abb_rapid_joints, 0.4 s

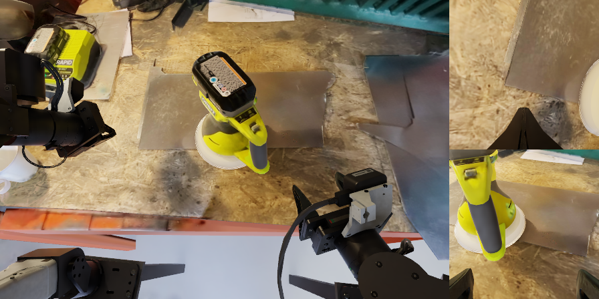R joints 72 36 19 -14 46 24, 182 -124 166, 86 36 -36, 37 -93 -2, 75. L joints 7 69 47 -42 15 -25, 282 290 119, 44 -21 -87, 39 -83 39, 0. Camera 58 3 559, 42 8 -91, 9 -99 -4
T_ROB_R: MoveAbsJ [72.3,36.2,19.1,-13.7,45.6,24.2], vmax, fine, tool0;
T_ROB_R: g_MoveTo 74.7;
T_ROB_L: MoveAbsJ [6.6,69.5,47.4,-42.5,14.9,-25.3], vmax, fine, tool0;
T_ROB_L: g_MoveTo 0.0;

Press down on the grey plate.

T_ROB_R: MoveAbsJ [78.5,55.8,8.6,24.4,54.0,16.0], vmax, fine, tool0;
T_ROB_R: g_MoveTo 74.4;
T_ROB_L: MoveAbsJ [4.6,73.9,40.7,-31.7,18.6,-34.4], vmax, fine, tool0;
